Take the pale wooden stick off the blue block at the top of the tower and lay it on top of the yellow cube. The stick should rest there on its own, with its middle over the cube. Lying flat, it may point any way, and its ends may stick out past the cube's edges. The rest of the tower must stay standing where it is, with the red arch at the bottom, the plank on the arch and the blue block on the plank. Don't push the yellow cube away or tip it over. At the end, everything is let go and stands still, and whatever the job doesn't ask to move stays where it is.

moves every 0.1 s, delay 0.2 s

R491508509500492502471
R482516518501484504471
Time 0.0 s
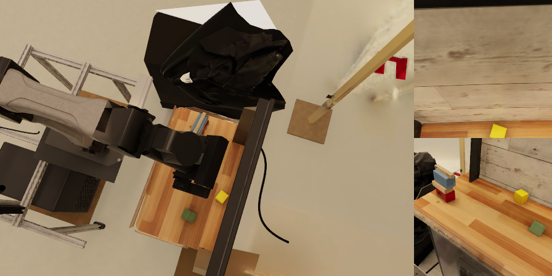C577 R499680276569568477467501406073

R477523525501477506484
R475531527502473509506
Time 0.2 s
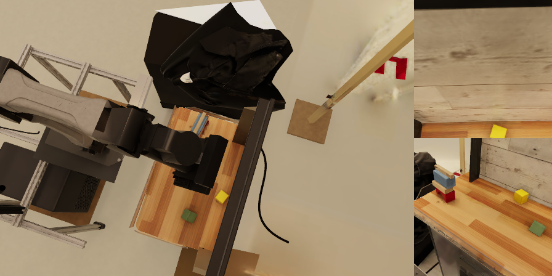C577 R498679278571567479472501404039

R477534525502472511500
R478533524501471511500
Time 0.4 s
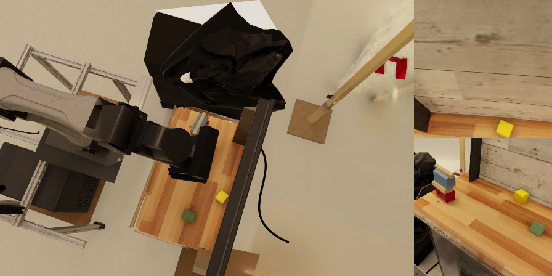C577 R494681282572569488484500401045

R479530524501471510500
R478528523500471509500
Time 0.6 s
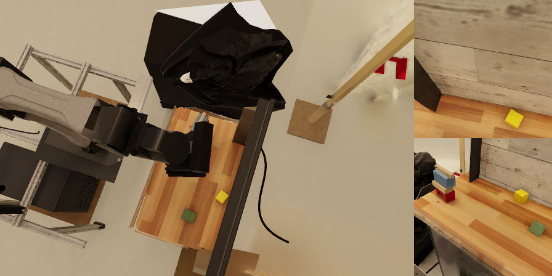C577 R491685285569572498497500400044

R478527522500471508500
R478527522499471508500
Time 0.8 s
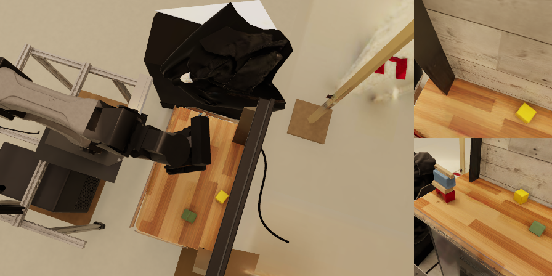C577 R489688288565575507510500401044

R477528522499471508500
R478527522499473507500
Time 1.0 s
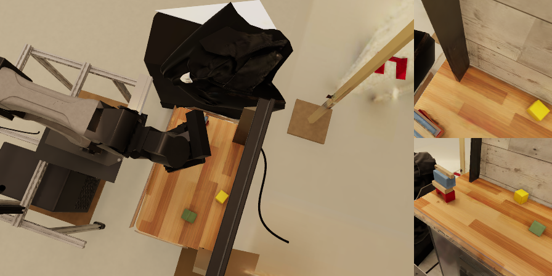C577 R486690291561578515524500403044

R482523518499478505500
R484520517499482504500
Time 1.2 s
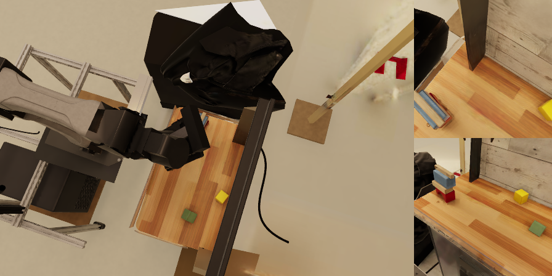C577 R483693293556580521536500407044

R484519516500486504500
R483519516501488505500
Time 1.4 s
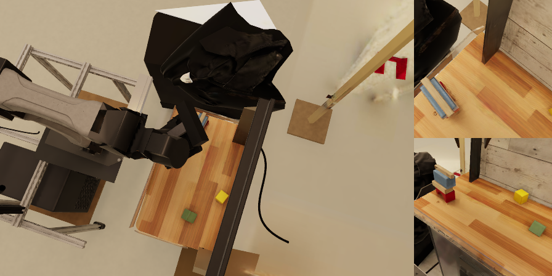C577 R482695295554580525544498410044

R484519514501490506500
R485518513501491506500
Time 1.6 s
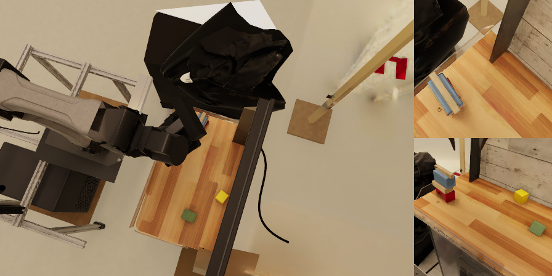C577 R480696297552581527549498413044

R485518512501492505500
R485517511501493505500
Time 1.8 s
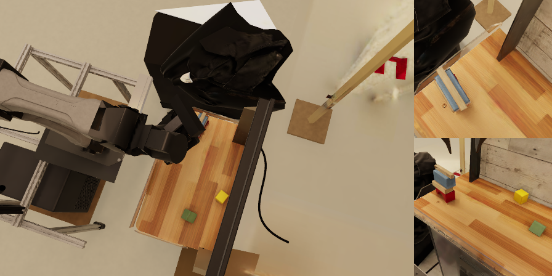C577 R479697298551581529552498415044

R485517511501493505500
R487515510502494505500
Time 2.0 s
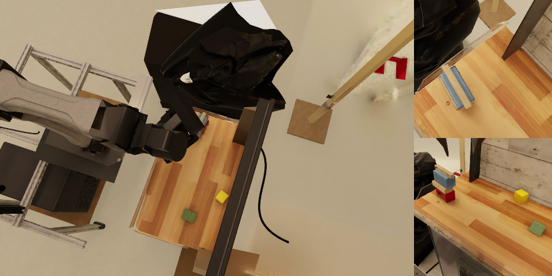C577 R478698299550582529554497416044

R488514508502496505500
R489513507502497505500
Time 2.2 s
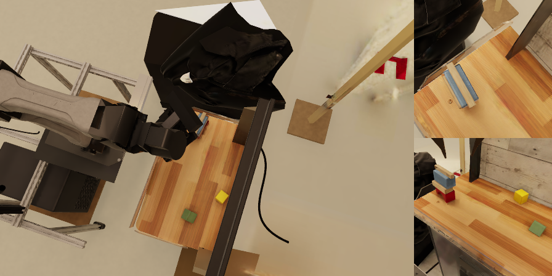C577 R478698300549582530556497417044

R489513507502497505500
R489513506502497505500
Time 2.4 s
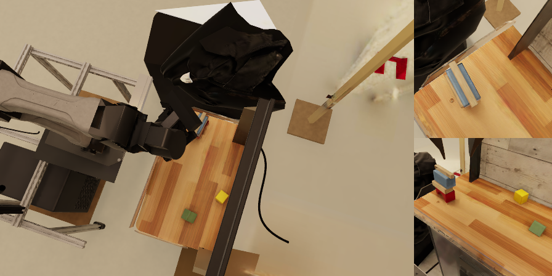C577 R478698300549582530557497418044

R489513506502498505500
R493510505502498504500
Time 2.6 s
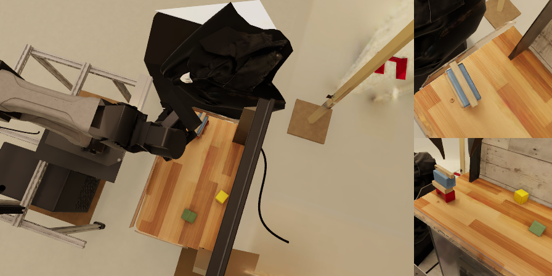C577 R477699300547582531558498418044

R496505503
R498502502
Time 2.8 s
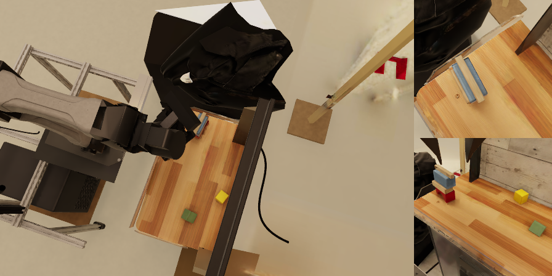C577 R475701301545583532558500419044

R499502501
hold
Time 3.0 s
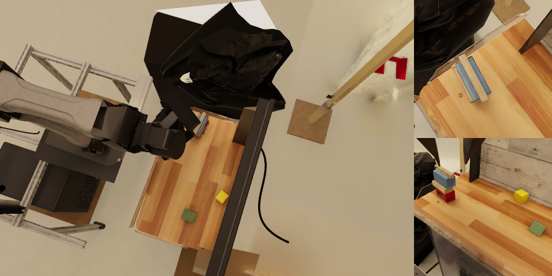C577 R475701301545583533559500419044

hold
hold
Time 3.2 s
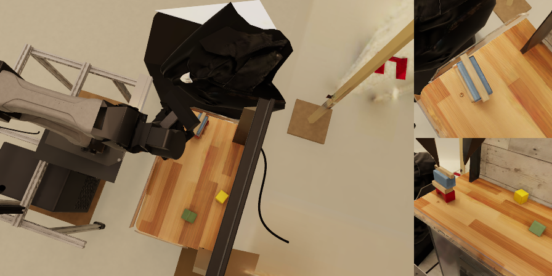C577 R475701301545583533559501419044

R501505511503495496500
R502508523507490492500
R507507527510486488500
R513502525512485486500
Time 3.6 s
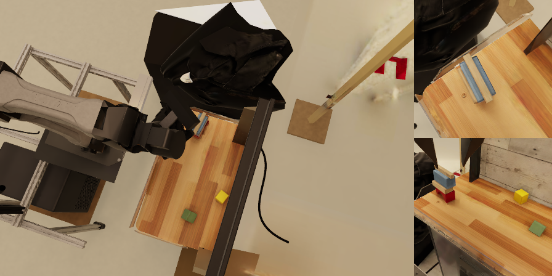C577 R475704304544582537562502422044

R517500521513484485500
R518500519514483486500
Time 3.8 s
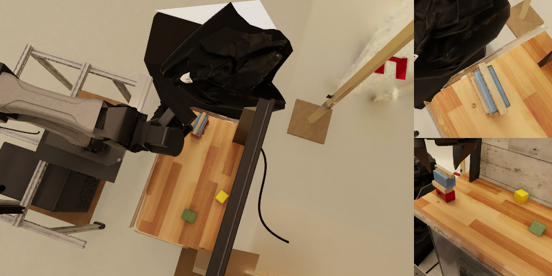C577 R476705308547576545568502427044

R520502517515482487500
R521504515516483488500
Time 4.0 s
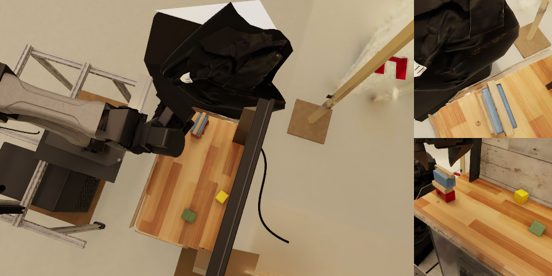C577 R479705312547569554575501433044

R523506514517483487500
R523506513516483487500
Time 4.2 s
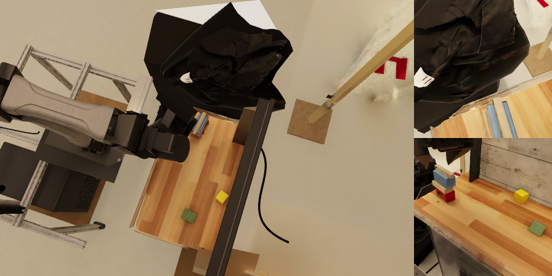C577 R482707314545562564580503440044

R517503509512488490500
R516502507508491491500
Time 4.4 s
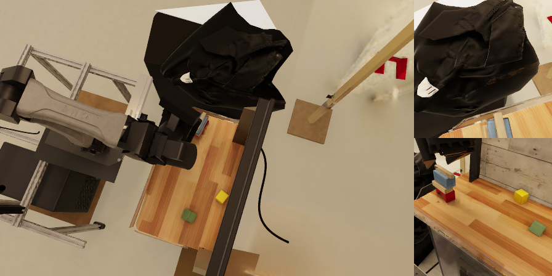C577 R485709316542554573585504448044

R517501504506495491500
R516505502505496494500
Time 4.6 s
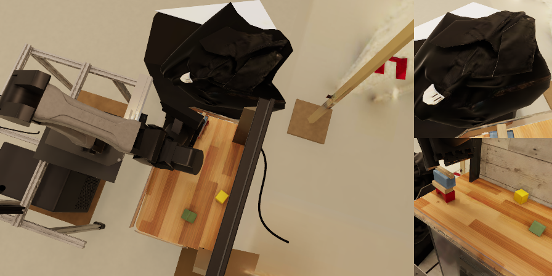C577 R487710318539549578588504453044

R512506502504497497500
R509505501503498498500
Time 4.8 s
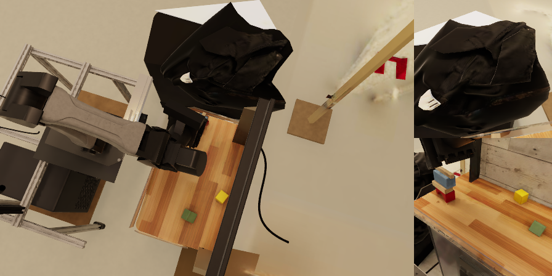C577 R489711319539545580589502455044

R509504500501499497500
R509505500
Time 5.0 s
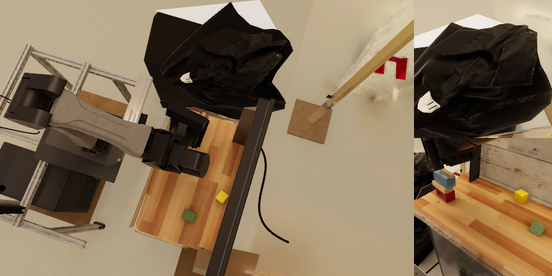C577 R490713319538544581590503456044

R507508500
R504509501
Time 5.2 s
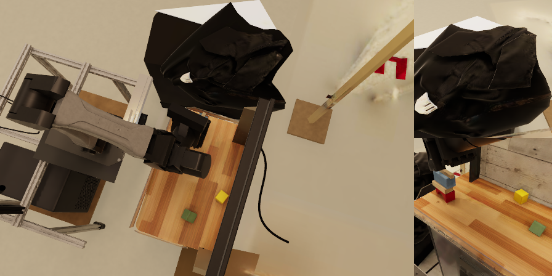C577 R492713319539543581590500456044

R503507500
R503504500
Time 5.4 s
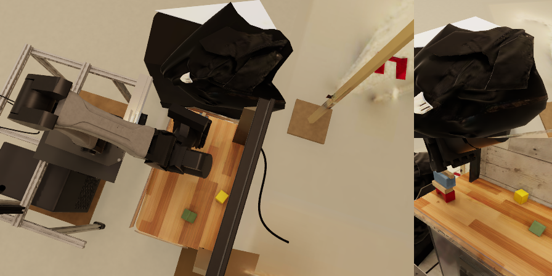C577 R492714319539543581590500457044

R503503499
R502502499
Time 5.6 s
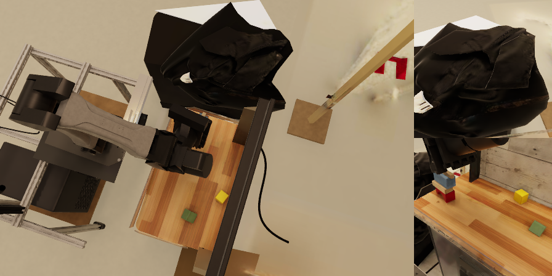C577 R492714319539543582590500457044

R502502499
R502502499
